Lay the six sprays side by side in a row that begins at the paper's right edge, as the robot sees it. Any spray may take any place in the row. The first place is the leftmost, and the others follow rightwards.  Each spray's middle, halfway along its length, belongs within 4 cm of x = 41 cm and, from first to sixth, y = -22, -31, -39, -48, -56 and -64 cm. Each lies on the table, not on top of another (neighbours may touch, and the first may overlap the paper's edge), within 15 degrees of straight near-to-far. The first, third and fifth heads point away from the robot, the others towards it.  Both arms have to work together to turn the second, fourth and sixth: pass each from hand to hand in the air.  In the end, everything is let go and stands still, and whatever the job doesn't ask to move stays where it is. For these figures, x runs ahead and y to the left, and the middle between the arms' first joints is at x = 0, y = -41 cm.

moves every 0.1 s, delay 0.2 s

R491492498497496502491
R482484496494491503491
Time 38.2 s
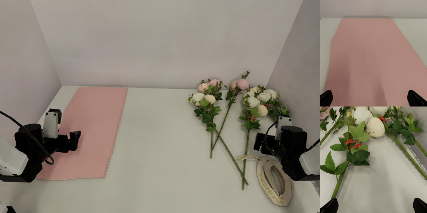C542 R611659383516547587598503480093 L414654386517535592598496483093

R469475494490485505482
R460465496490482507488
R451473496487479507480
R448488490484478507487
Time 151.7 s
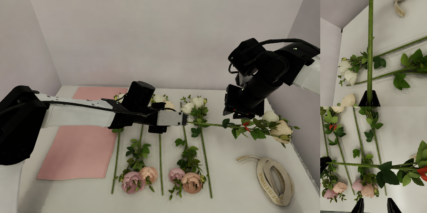C542 R553610363480591536596525490031 L519632382583549526484565426005

R480516496502466495500 L497500486491539499496
R479518495502466494500 L496496484491536498495
R480520496501466494500 L493496481490533498496
R479523496501466493500 L493497477490526498496
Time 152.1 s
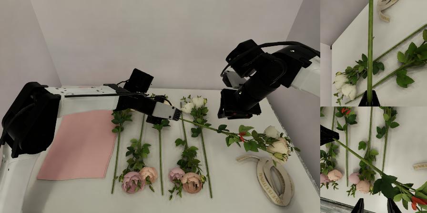C542 R549610361473591532596521519031 L519634387585552501462563432005

R479525497500467493500 L495497474490519497496
R482524500500474494500 L496496473490513497496
R483523501499476495500 L498492477492510496496
R485520501500479496500 L500491482493508495496
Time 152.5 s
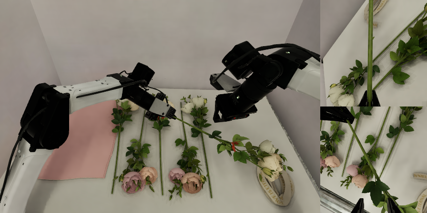C542 R545612359470592527588516545031 L517635385583554486450560437005

R484518501500479497500 L501489484494507495496
R485517502500482497500 L502489487494506495496
R485516502500482498500 L502489490495505495496
R485516502500482497500 L502491493497503495496
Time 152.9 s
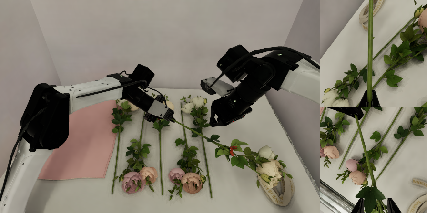C542 R543614357469592523580513558031 L517635383582554481448558437005

R485515502500483498500 L502495496498502497496
R486513503499487499500 L500499498
R489513503498491499500
R491512504498494499500
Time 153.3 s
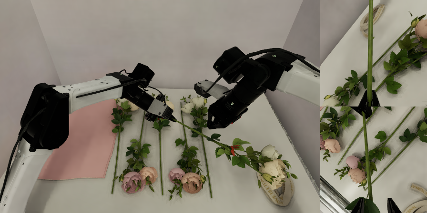C542 R541615357468593520573511568031 L518633381584550477448558437005

R492512504498495499500
R493512503498496499500 L500502501
R493513503498496499500 L500502501
R494511503498497499500 L500502501
